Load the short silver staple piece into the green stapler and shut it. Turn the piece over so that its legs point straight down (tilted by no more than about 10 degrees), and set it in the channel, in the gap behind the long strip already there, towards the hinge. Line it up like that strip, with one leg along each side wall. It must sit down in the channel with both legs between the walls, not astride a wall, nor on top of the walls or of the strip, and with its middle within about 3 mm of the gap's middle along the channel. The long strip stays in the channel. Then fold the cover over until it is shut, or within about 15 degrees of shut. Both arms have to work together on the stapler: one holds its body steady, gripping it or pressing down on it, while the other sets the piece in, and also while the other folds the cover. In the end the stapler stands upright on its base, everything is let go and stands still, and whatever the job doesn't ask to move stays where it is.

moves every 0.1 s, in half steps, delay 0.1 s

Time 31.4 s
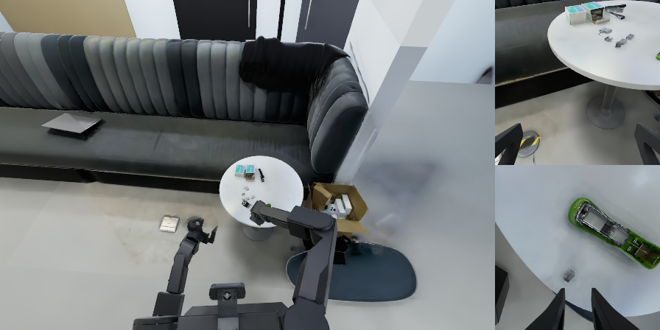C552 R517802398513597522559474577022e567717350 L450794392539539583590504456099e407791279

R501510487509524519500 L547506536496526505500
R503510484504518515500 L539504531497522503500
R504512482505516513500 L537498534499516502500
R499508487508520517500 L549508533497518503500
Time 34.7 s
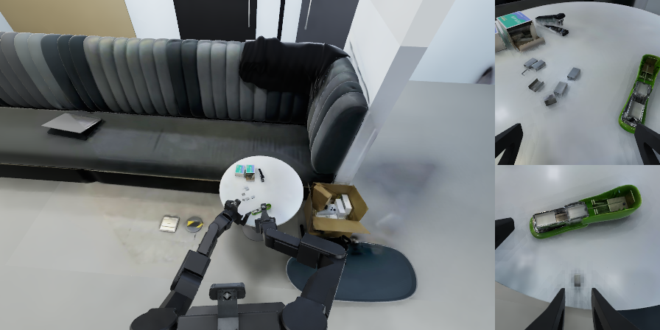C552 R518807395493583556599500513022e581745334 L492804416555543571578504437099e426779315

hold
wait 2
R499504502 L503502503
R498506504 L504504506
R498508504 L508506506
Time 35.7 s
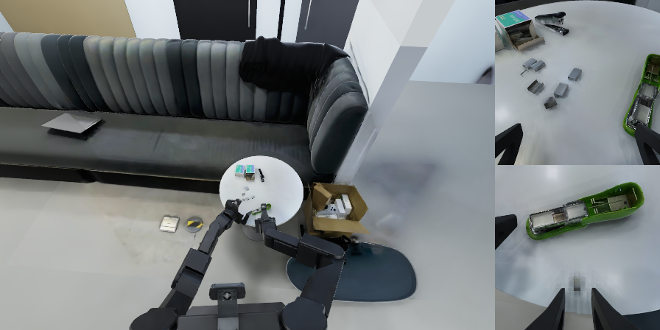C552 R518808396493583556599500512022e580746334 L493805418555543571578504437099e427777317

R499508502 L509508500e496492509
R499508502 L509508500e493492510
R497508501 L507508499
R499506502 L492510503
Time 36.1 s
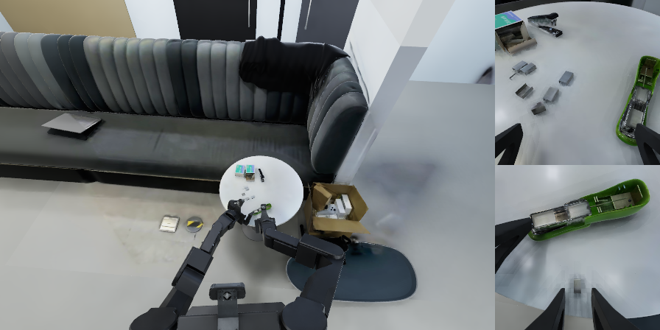C552 R518810396493583556599500512022e580746334 L496806418556542571577504437099e428776319

L493508501
L494504499
L494502499
L496502500
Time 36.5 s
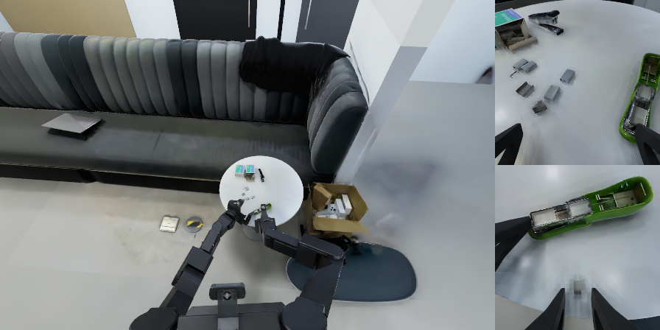C552 R518810396493583556599500512022e580747334 L496807418556543571577504437099e428776319

L496502500
L496502500
L496500500
hold
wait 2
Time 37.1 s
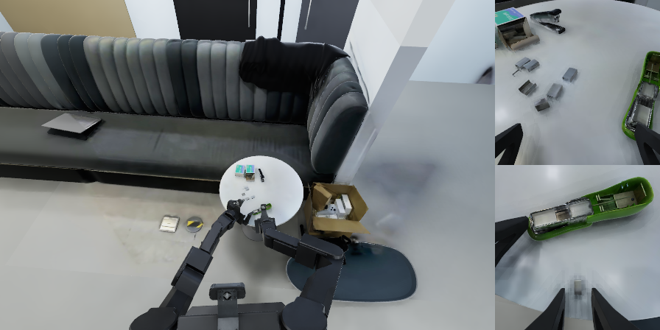C552 R518810396493583556599500512022e580747334 L495807418556543571578504437099e427776319

hold
R500500500500502500495
R500500500500502500495
R500500500500500500492
R503500499500500500492
R504500500500502500493
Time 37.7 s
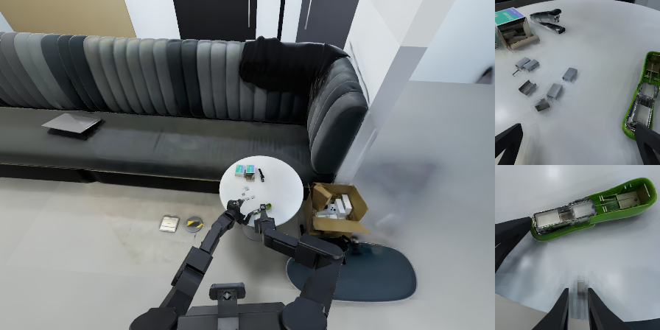C552 R517810396493583556599500513012e579747334 L495807418556543571578504437099e427776319

R504500500500502500495
R503500499500500500495
R503500499500500500495
hold
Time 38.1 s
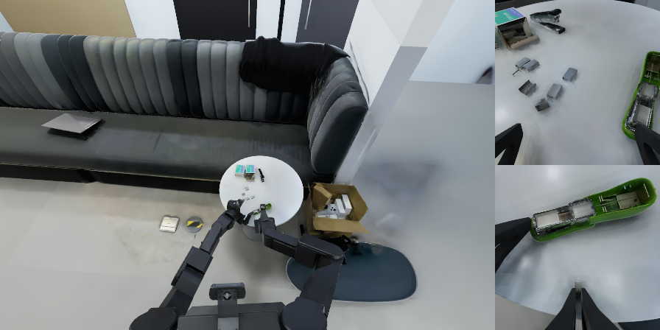C552 R517810396493583556599500512004e580747334 L495807418556543571578504437099e427776319

hold
hold
R499500497500500500506
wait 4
R504480506 L504502502
R508458512 L505504502
R506446520497494501500 L508508501
R504438530495490502500 L508510501
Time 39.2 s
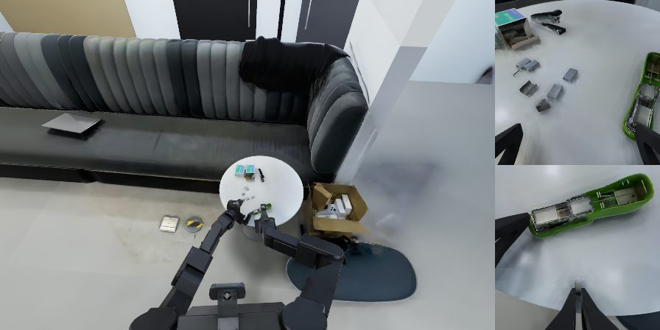C552 R518807396492585552599501513004e580744335 L495807419555543572578504437099e428776319

R502442534488484503500 L508510501
R502448536481482503500 L513508501
R511458549481484503500 L513508499
R510466557481482503500 L512508499
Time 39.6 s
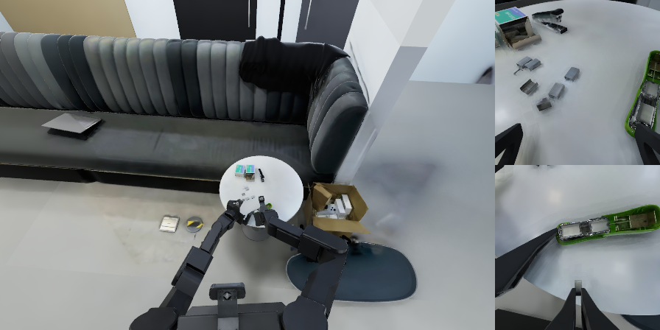C552 R514799399480591537595510529004e581736338 L495808419555542572578504438099e428776319

R512484556482486501500 L510508498e495490511
R510490557487492499500 L510508498e495490511
R503496543489494500500 L506508496
R503502532e479498513 L492506503
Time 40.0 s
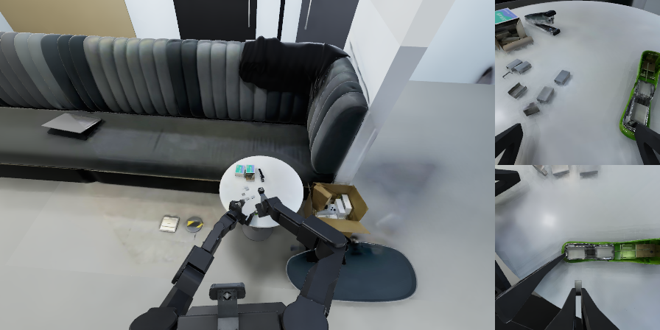C552 R515799406475594523592516537004e579731342 L498808418557542571577504436099e428775320

R508504526 L493508501
R503506519 L493508501
R497506512 L496508500
R496510509 L493508501
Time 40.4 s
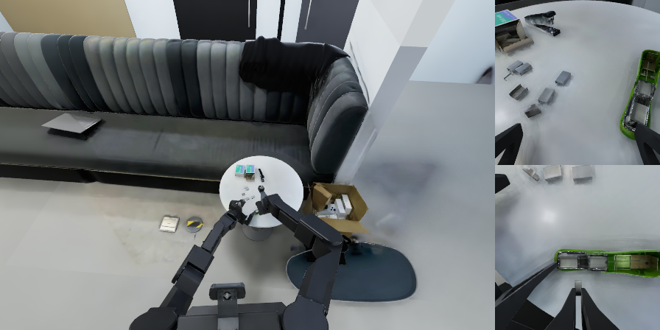C552 R516800409476595522592515536004e576731343 L498808419556542571577504436099e428775321

R497510512 L494508499
R498506510 L494508499
R500500509 L496506498e491494505
R499498506 L496506498e491494505
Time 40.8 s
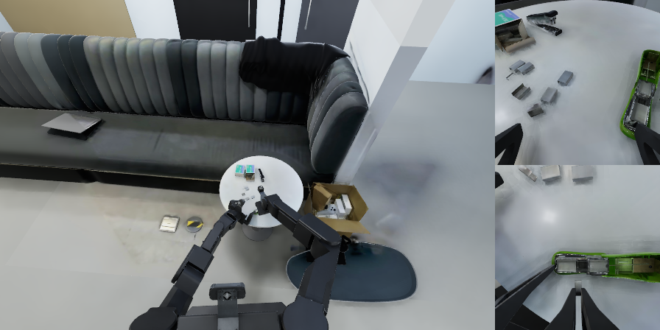C552 R515802409476595522592515536004e575732343 L497808419556542572578503438099e428774321

R499498506 L499506497
R499498506 L503504499
R499498506 L505500498
R498498504 L505502498
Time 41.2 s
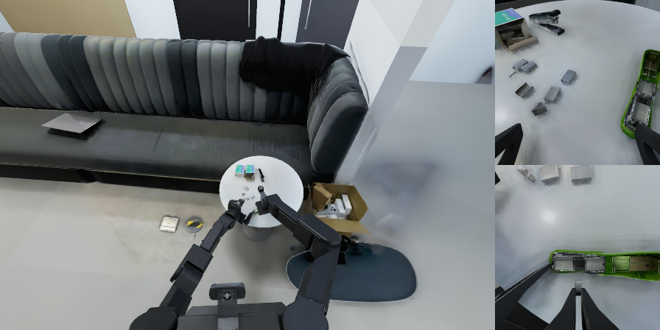C552 R516802410476595522592515536004e575732343 L496808419556542572578504437099e427774322

R498496504 L503502497
R498496504 L503500497
R498496504 L503498499
R499496502 L503498499
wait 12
R500502504
R499504506500498500500
